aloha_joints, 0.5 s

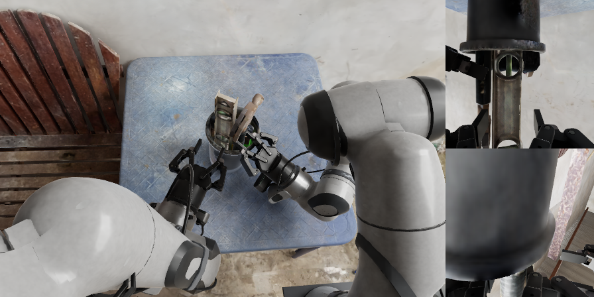R joints 9 56 -15 -139 122 48 -9, 456 -126 241, 53 75 40, -80 60 -5, 38. L joints -65 14 12 -160 153 100 -1, 409 -38 290, 89 -45 -6, 45 89 0, 58. Camera 78 -11 1005, 42 -7 -91, -7 -100 5
[-1.143, 0.252, 0.211, -2.794, 2.670, 1.746, -0.017, 0.65, 0.163, 0.977, -0.269, -2.427, 2.123, 0.837, -0.158, 0.42]

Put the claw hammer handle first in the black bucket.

[-1.143, 0.252, 0.211, -2.794, 2.670, 1.746, -0.017, 0.65, 0.159, 0.988, -0.279, -2.427, 2.110, 0.824, -0.164, 0.55]
